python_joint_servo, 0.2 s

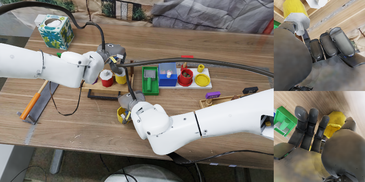R joints 20 -13 -114 -109 11 -64 4, 460 137 47, -9 43 -90, 98 21 0, 71, tips -64 121 240, -64 210 238, -92 134 186, -105 129 162, -108 128 139. L joints -43 47 134 -104 -24 31 22, 631 181 113, 8 6 -99, 99 10 9, 14, tips -68 148 217, -67 175 217, -36 153 135, -15 153 131, 1 157 123. Camera 98 48 786, 54 7 -84, 12 -99 0
right.servo_j([0.352, -0.232, -1.982, -1.897, 0.188, -1.112, 0.068])
right.gripper.move(0.071)
right.move_thumb(-0.064, 0.121, 0.240)
right.move_index(-0.064, 0.210, 0.238)
right.move_middle(-0.092, 0.134, 0.186)
right.move_ring(-0.105, 0.129, 0.162)
right.move_little(-0.108, 0.128, 0.139)
left.servo_j([-0.753, 0.825, 2.347, -1.815, -0.421, 0.545, 0.378])
left.gripper.move(0.014)
left.move_thumb(-0.068, 0.148, 0.217)
left.move_index(-0.067, 0.175, 0.217)
left.move_middle(-0.036, 0.153, 0.135)
left.move_ring(-0.015, 0.153, 0.131)
left.move_little(0.001, 0.157, 0.123)

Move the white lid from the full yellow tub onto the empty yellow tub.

right.servo_j([0.356, -0.235, -1.981, -1.897, 0.189, -1.105, 0.072])
right.gripper.move(0.076)
right.move_thumb(-0.064, 0.120, 0.240)
right.move_index(-0.063, 0.212, 0.238)
right.move_little(-0.107, 0.128, 0.139)
left.servo_j([-0.810, 0.911, 2.401, -1.983, -0.405, 0.620, 0.418])
left.gripper.move(0.000)
